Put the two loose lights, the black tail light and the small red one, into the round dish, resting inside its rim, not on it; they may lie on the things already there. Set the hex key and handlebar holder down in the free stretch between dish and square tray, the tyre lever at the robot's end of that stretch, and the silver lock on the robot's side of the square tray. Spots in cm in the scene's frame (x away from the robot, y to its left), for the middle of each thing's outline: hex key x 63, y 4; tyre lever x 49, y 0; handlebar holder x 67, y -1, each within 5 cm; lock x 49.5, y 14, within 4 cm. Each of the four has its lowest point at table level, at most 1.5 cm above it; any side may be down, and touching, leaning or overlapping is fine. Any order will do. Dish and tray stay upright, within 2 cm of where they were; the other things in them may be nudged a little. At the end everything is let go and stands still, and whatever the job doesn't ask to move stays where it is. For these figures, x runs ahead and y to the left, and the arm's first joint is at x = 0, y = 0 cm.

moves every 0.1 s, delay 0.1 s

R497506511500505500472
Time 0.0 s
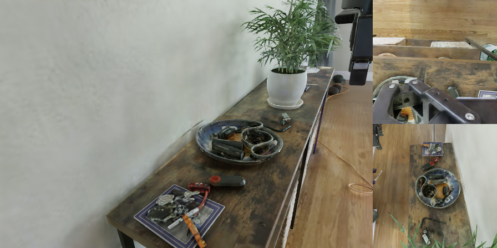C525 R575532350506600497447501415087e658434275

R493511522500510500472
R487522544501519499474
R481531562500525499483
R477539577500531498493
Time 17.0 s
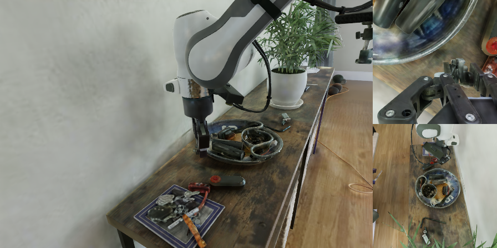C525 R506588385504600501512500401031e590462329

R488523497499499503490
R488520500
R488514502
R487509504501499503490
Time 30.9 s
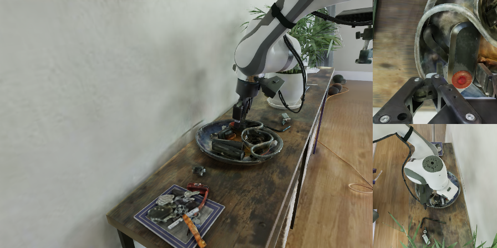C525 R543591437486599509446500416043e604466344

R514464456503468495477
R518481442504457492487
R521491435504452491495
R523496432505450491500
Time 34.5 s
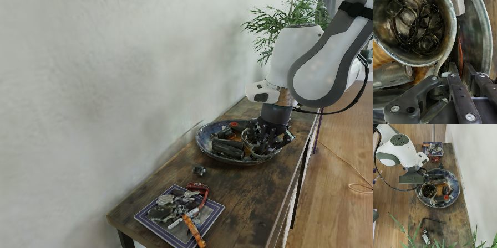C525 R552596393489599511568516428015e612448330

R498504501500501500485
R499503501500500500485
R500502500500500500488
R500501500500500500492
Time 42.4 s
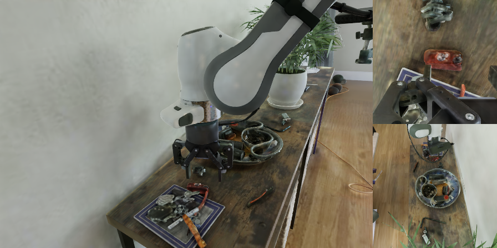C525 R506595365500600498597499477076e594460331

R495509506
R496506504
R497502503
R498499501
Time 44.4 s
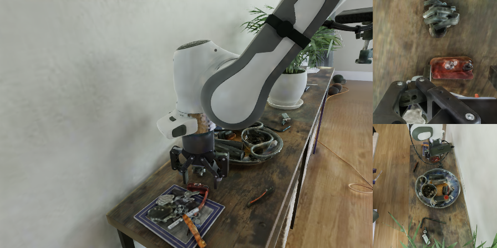C525 R504601366501600501595500468076e591464331

R493510503
R492506504
R492505503
R492505503
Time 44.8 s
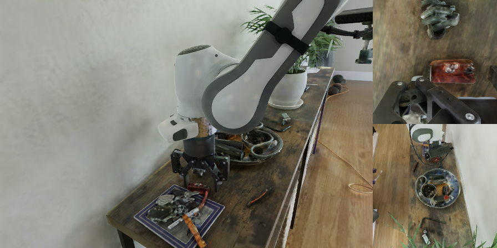C525 R504603366501600501595500467076e590465332

R492505503
R494505503499501500460
R496505502499501500460
R498503501499500499460
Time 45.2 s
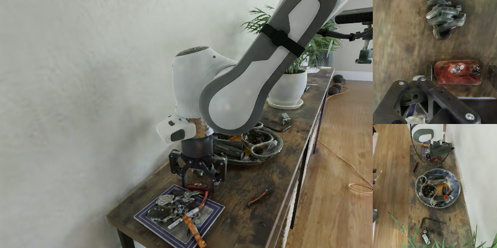C525 R502604366500600501594500467069e589466332

R500501500500500499460
R501500499500500499460
R503500498500500499460
R503500498500500499460
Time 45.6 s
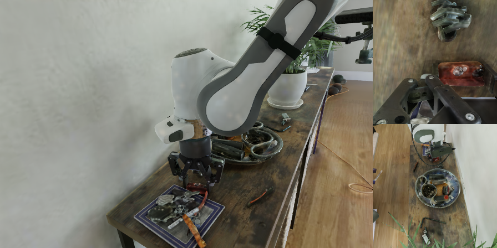C525 R501604367499600500594501467059e589467333

R503500498
R503500499
R503500499
R503500499
R503500499
R503500499
R503500499
R503500499
R502486499
R502472499
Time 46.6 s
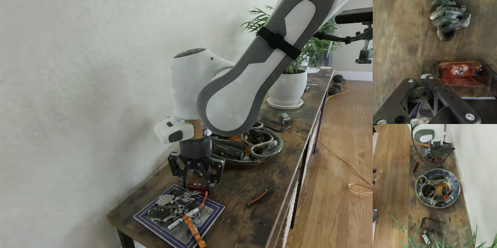C525 R502604366500600500594500467059e589467333

R503454507499501500490
R503438514499503502490
R505441525496518505490
R508450533494531507490
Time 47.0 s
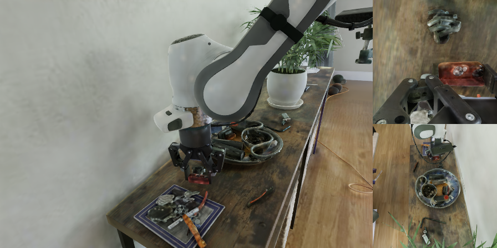C525 R503596369502600501593498464059e592463331

R512464543492541509490
R513475550491546510490
R513482555491548510490
R511485558492549511490
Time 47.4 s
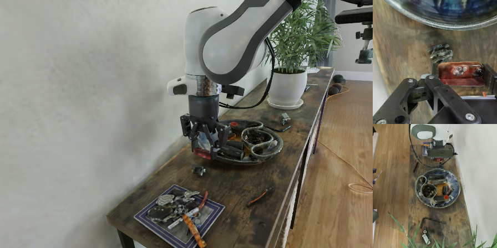C525 R508586382496600496572500430059e598459333

R507488560495549513490
R504491562497550515490
R503496560499550516490
R502499559500550516490
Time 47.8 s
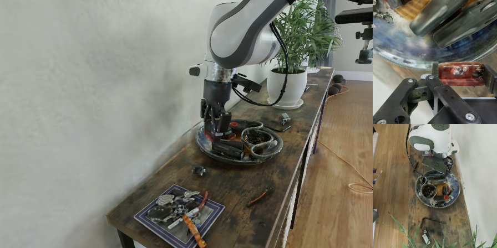C525 R514583400485599496529500404059e601459336

R501504551500545514490
R499507543500541513490
R495514535501528510490
R492520532501516507490
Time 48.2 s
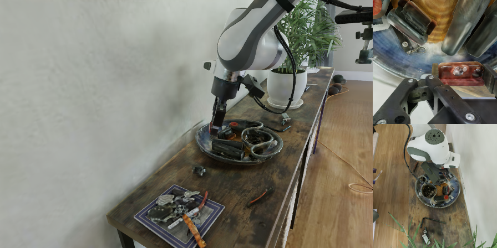C525 R517585414475597504485500401059e602462339

R487523525502508506490
R483524521502505505490
R482522518502503505490
R482519516502503505490
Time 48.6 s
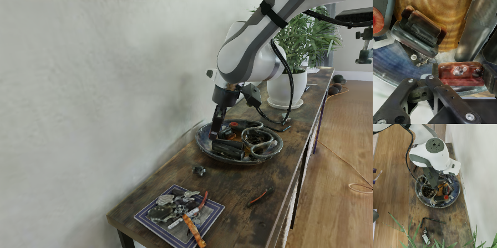C525 R516592418474596506477500403059e600466342

R486517513502502504490
R489518511501502504490
R493515510501502503490
R493508512502502504490
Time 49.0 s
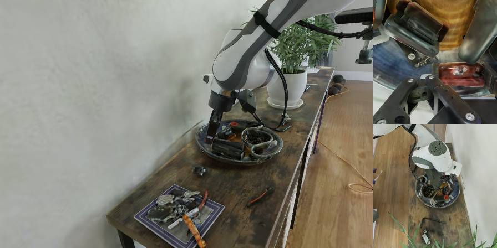C525 R514597418474596505476499403059e598470344

R492500513503502504490
R492496513503502504490
R492495513503502504514
R493495512503502504511
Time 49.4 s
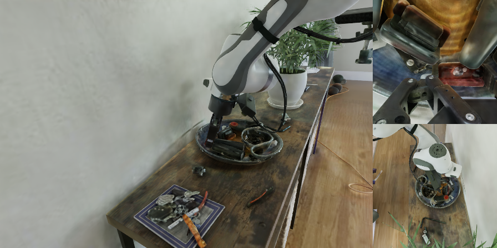C525 R514599419474596506476499403059e597472345

R494497509502502503511
R497500506501501502505
R498501503
R499502501
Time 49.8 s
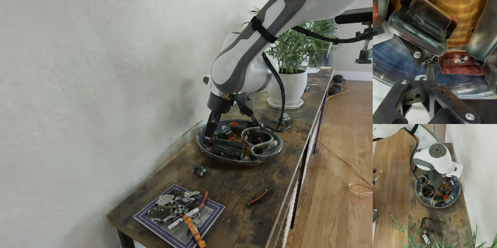C525 R512598421471595508474500404070e597473345

hold
hold
hold
hold
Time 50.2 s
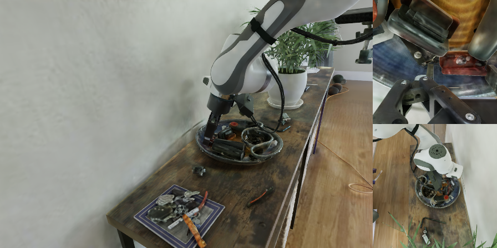C525 R512598422471595508474500403070e597473345

hold
R504487498
R508474497
R515457499
R523444500
